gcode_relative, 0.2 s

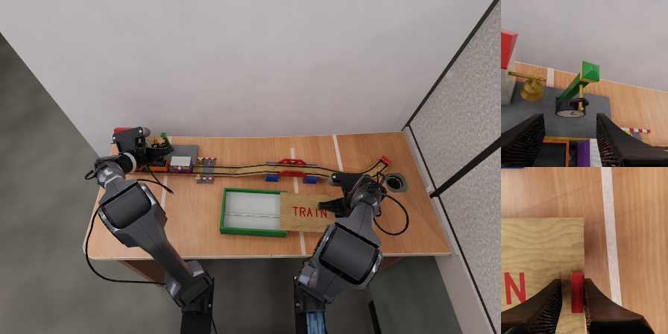R 208 -269 65, 16 -1 -99, -6 -100 0, 18. L 413 296 105, 70 -32 -64, -5 -92 40, 44. Camera -130 13 921, 50 -1 -86, -2 -100 0

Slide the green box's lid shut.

T1 G91 G1 X2.1 Y30.8 Z0.0 A0.0 B0.0 C0.0 S16.8
T2 G91 G1 X0.0 Y0.0 Z0.0 A0.0 B0.0 C0.0 S45.4
